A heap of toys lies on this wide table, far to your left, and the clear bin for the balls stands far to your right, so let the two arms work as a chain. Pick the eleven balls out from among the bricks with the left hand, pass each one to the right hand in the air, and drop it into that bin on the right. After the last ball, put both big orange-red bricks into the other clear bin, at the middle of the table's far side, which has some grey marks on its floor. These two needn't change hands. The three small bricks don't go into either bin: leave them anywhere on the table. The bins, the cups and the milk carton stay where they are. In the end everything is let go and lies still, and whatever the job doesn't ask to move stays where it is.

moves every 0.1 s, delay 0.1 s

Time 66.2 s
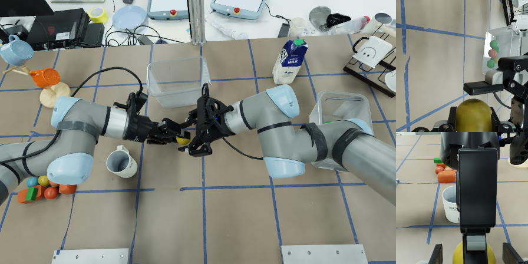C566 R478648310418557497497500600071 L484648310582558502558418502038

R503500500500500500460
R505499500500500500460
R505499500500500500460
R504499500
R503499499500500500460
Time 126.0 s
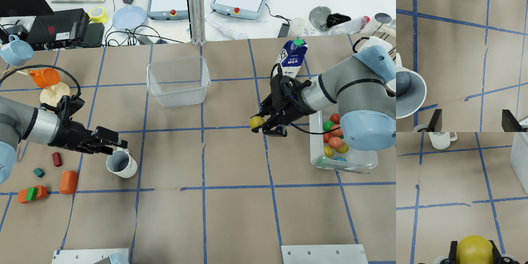C566 R541649323446584501506503600038 L431648301553585502585447506071

R619500530497507469490 L405518482498498530500
R619500531497507469490 L405521481498498529500
R619501531497506470490 L406524481498498528500
R619503531497506471490 L407527482498498527500
R617512530498505474490 L410531482499498525500
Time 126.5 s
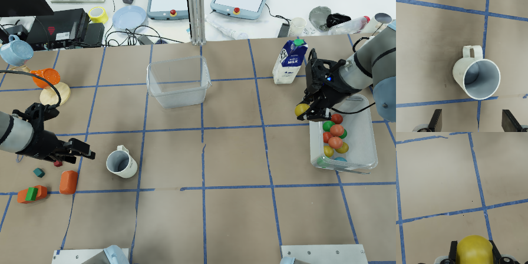C566 R577649332476597501513502599038 L403654295525597501596475509071

R615521530498505476490 L414533483499498523500
R602538526499504481490 L422534484499498519500
R589552523499503485490 L430534485499498516500
R565559517499502490490 L443532488499499512500
R546562511499501494490 L453529490499499509500
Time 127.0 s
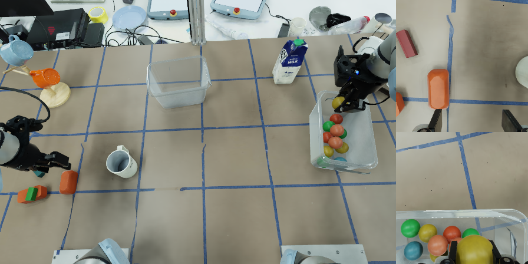C566 R608659341497600500518500598038 L379664290505600500599495510071

R527553506499501497490 L466523492499499505500
R515542503 L475517494499499503500
R508528501 L484511496
R504517500 L490506498
R502510500 L494503499
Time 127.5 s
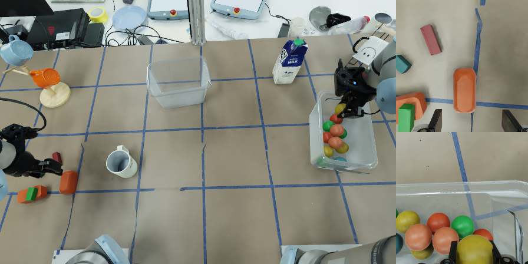C566 R614672343500600500519500598038 L371670289500600499599500511071

R501506499 L497501499
R500503499 L498501499
hold
hold
hold
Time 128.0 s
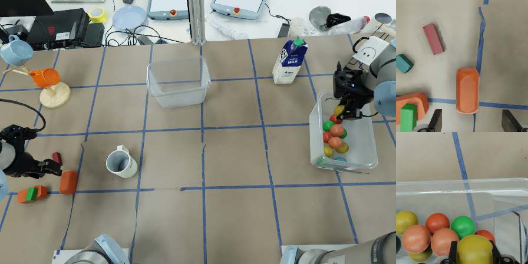C566 R614673342500600500519500598038 L370670288500600499599500511071

hold
hold
hold
hold
R500498501
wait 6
R500501500500500500534 L500506500
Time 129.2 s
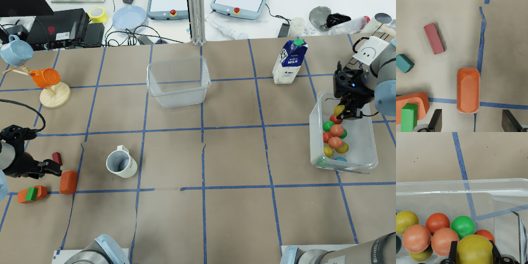C566 R614673342500600500519500598037 L370671288500600499599500511071

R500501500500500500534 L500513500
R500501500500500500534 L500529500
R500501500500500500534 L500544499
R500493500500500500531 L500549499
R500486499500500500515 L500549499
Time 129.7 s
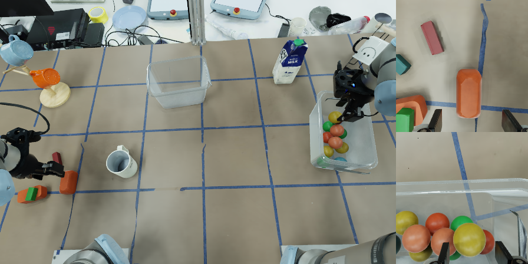C566 R614673342500600500519500598071 L370678288500600499599500511071

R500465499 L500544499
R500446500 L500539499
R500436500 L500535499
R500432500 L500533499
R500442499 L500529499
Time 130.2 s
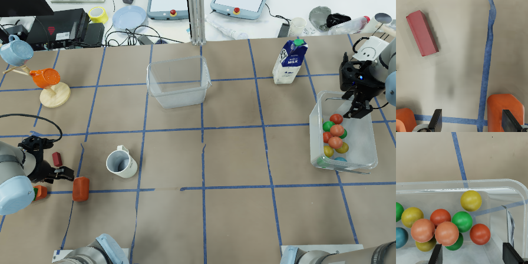C566 R614660342500600500519500598071 L370690288500600499599500511071

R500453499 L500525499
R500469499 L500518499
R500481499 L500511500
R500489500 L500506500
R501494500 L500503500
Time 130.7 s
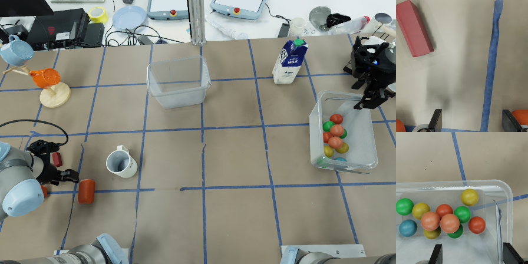C566 R614650342500600500519500598071 L370696288500600499599500511071

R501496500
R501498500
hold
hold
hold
